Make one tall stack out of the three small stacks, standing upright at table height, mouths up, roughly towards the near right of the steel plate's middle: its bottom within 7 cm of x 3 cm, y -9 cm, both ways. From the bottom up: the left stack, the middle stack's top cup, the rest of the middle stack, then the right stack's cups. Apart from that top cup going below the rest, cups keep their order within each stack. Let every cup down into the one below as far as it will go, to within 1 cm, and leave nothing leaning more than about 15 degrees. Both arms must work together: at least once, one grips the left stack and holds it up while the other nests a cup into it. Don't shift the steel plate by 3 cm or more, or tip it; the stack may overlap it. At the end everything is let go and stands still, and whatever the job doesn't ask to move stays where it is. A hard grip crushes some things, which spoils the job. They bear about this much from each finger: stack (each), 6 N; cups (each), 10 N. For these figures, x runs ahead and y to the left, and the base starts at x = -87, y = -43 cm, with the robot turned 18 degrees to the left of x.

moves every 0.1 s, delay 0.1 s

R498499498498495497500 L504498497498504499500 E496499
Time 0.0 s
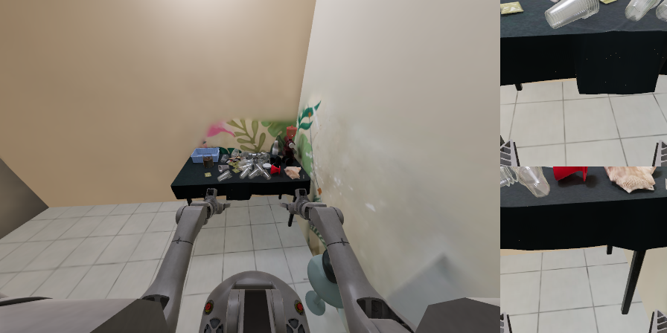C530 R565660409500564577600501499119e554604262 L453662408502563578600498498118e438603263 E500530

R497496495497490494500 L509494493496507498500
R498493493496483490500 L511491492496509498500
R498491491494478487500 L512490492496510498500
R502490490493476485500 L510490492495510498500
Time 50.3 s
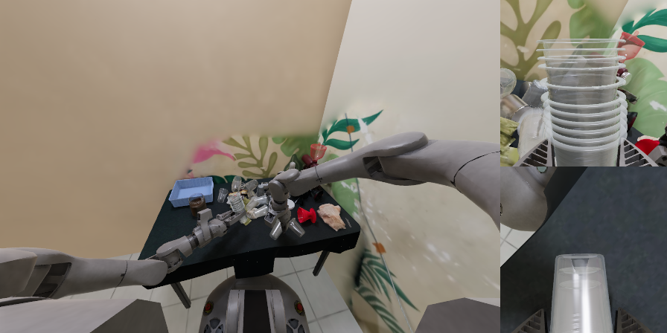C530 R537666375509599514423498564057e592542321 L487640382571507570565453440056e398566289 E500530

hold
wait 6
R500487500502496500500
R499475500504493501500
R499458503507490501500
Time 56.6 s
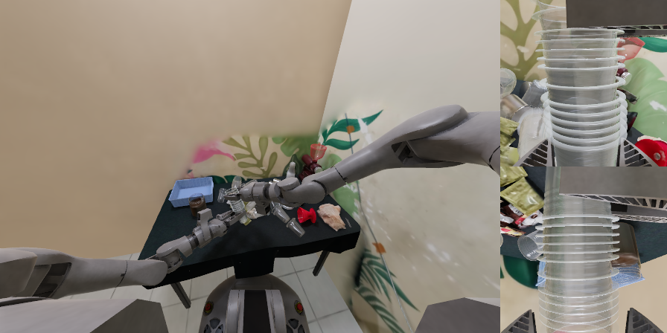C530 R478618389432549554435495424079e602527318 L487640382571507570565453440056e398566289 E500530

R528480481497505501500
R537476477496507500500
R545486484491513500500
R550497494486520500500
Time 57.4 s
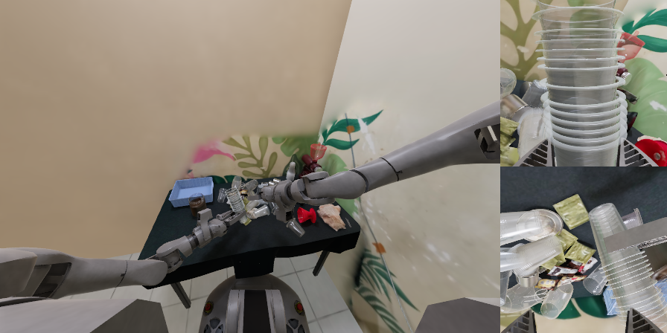C530 R510615379456566560411477461079e618518304 L487640382571507570565453440056e398566289 E500530

R545512499483522500500 L506501500502500502500
R544512500483521500500 L513503501503499504500
R544510503484521500500 L524504502506499507500
R544510502485522500500 L532503502509499508500
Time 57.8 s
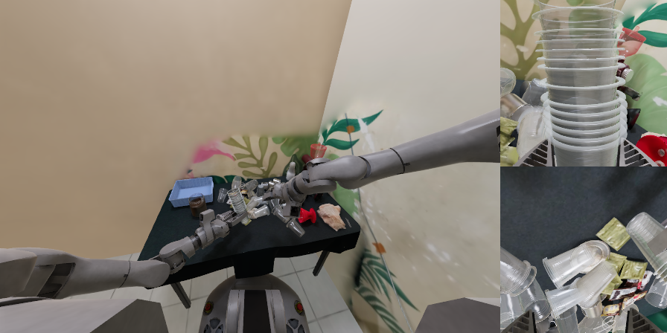C530 R528621379474581553404471498079e620519301 L491642382570509571567458439056e400568290 E500530

R542509502485521501500 L537503504510498510500
R540509502485520501500 L541504504511498511500
R533507502488517500500 L542503504511499511500
R526506502490514500500e499507502 L542504504510498510500
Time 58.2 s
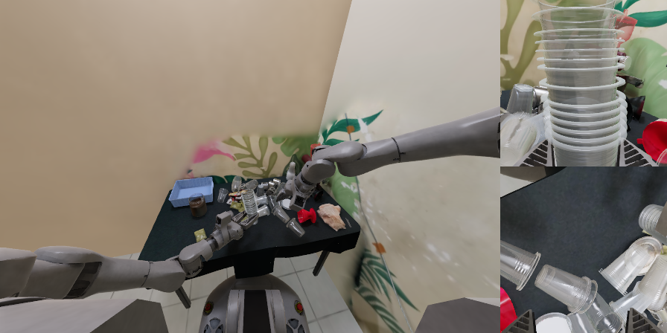C530 R545625380488591539409474533079e621519301 L506644383566509574574478437056e408573294 E500530

R518506500492509500500e499508502 L540508503509498510500e527517504
R514508496494506500500 L538511501509499510500e528518502
R506504497497503501500 L526522498506499508500
L518525499503500505500
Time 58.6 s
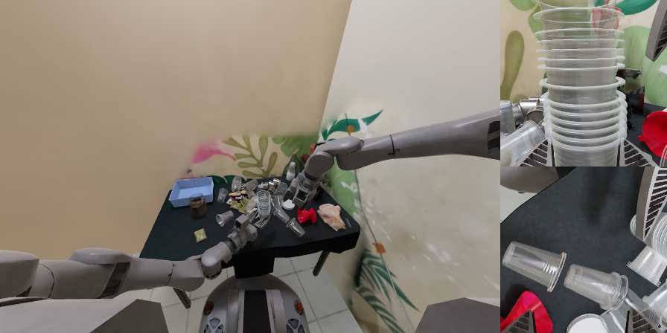C530 R553627380494595532415478548079e620520302 L521649385563508577577499437056e420580296 E500530

R497499499 L509522499
R496499499 L505517498
R496499500 L503512498
R498500500 L501509499
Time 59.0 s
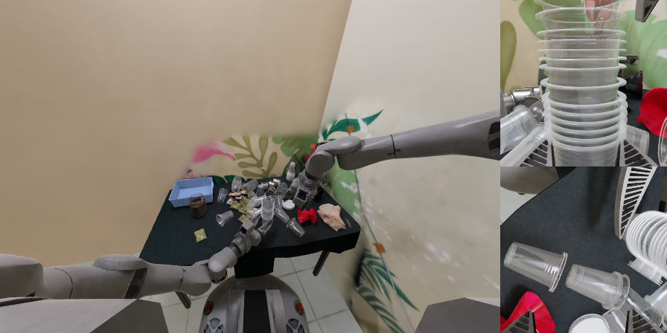C530 R552627380493595531415478548079e620520301 L523656384563508577577502436056e427584296 E500530

R498500500 L500504500
hold
hold
hold
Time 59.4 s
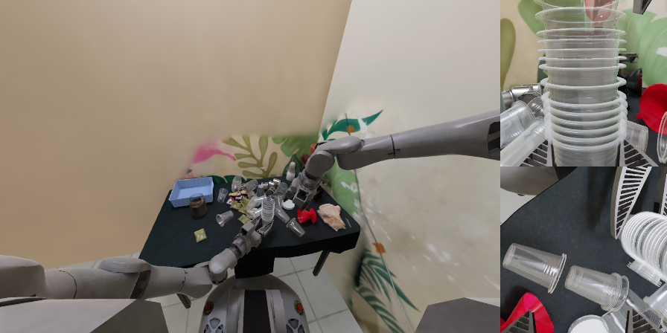C530 R552627380493595531415478548079e620521301 L524657384563508577577501436056e429585295 E500530

hold
L500501500500499500524
L500500500500499500524
L500500500500500500513
hold
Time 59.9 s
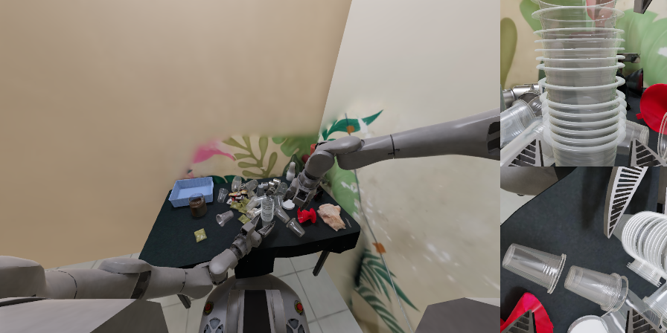C530 R552627380493595531415478548079e620521302 L524657384563508577578501437077e429586295 E500530

hold
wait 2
L493498492
L486496484
L479491473499500501500
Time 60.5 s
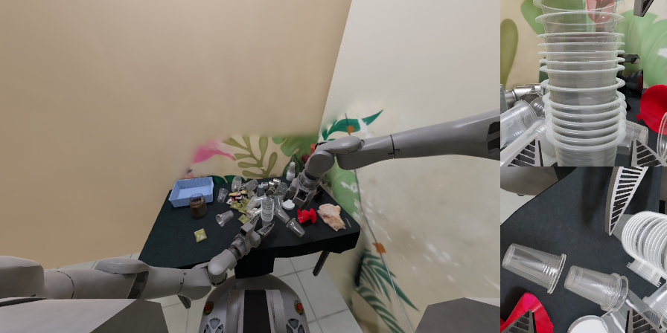C530 R552627380493595531415478548079e620521302 L522657383563508577578501437078e426584294 E500530

L474486467498500502500
L475478473495500505500
L479471481493500507500
L485471489495500506500e459465494
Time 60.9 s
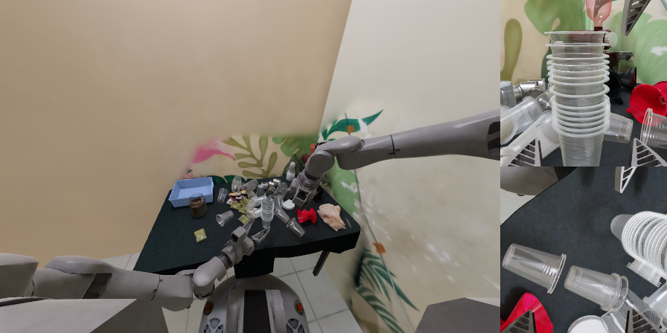C530 R552627380493595531415478548079e620521302 L513648369563516576577500437078e408575291 E500530

L488479494496500505500e471474492
L492492495497500503500
L496499499
L499501501
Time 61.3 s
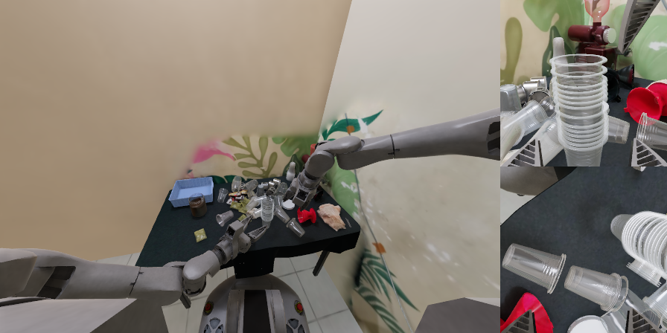C530 R552627380493595531415478548079e620521302 L511642367562521576577501436078e399567290 E500530

hold
hold
hold
hold
hold
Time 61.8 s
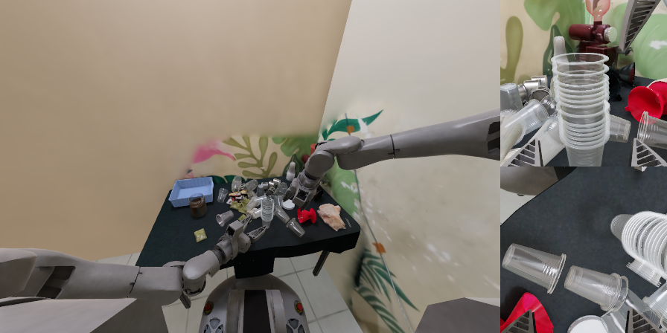C530 R552627380493595531415478548079e620521302 L510643368562522576577501437078e399567290 E500530

hold
hold
hold
hold
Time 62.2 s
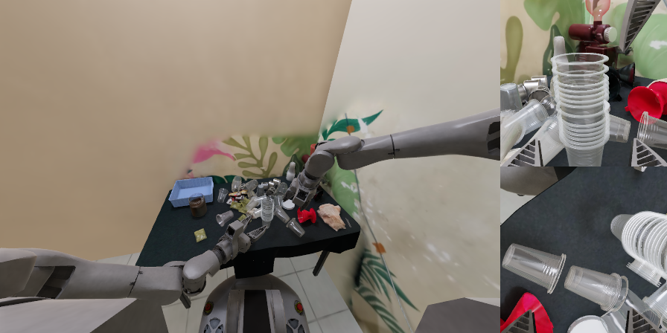C530 R552627380493595531415478548079e620521302 L510643368562522576577501437078e399567290 E500530

hold
hold
hold
hold
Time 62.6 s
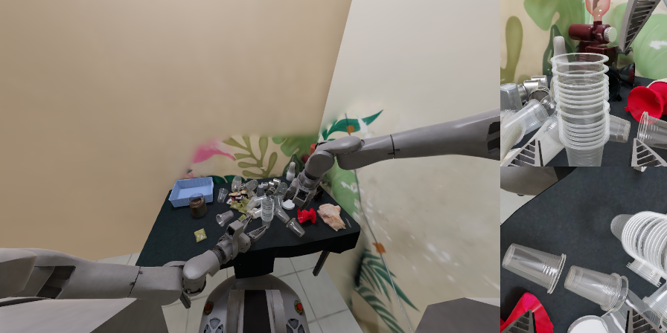C530 R552627380493595531415478548079e620521302 L510643368562522576577501437078e399567290 E500530

done
